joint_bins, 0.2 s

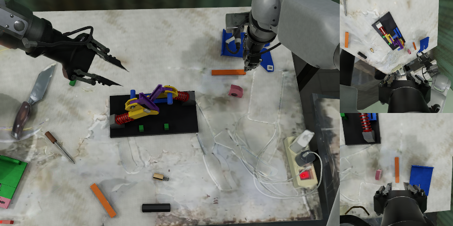R joints 44 66 -117 61 53 -15 -52, 614 -253 66, 5 0 -100, 100 -3 5, 38. L joints 110 43 -75 -93 117 17 -62, 452 77 337, -8 -69 -72, 84 -43 32, 31. Camera 119 -7 996, 35 -2 -94, -5 -100 0

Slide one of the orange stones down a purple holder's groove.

128 128 128 127 128 129 128 110 128 128 128 128 128 128 128 91
